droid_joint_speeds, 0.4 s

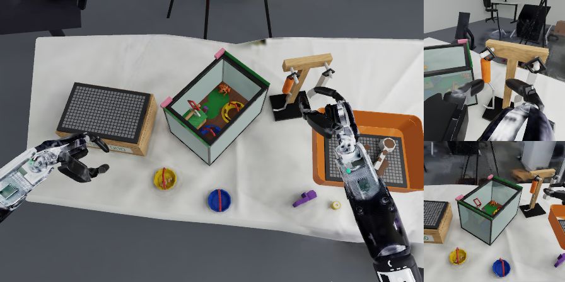R joints -31 -32 20 -85 -19 33 -8, 512 -184 162, 76 60 -26, 62 -78 1, 31, tips 20 0 148, 13 52 147, 0 30 93, -13 21 91, -33 33 92. L joints -20 77 -31 -110 20 40 -25, 334 236 108, 20 -74 -64, 96 26 0, 30, tips 18 12 147, 29 63 137, 28 31 78, 40 30 74, 52 31 72. Camera 143 -19 770, 37 5 -93, 12 -99 0

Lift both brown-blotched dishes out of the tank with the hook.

[-0.14, -0.06, 0.09, 0.11, -0.01, 0.00, 0.21, 0.61, 0.000, 0.000, 0.000, 0.000, 0.000, 0.000, 0.000, 0.000, 0.000, 0.000, 0.000, 0.000, 0.000, 0.000, 0.000, 0.00, 0.00, 0.00, 0.00, 0.00, 0.00, 0.00, 0.61, 0.000, 0.000, 0.000, 0.000, 0.000, 0.000, 0.000, 0.000, 0.000, 0.000, 0.000, 0.000, 0.000, 0.000, 0.000]
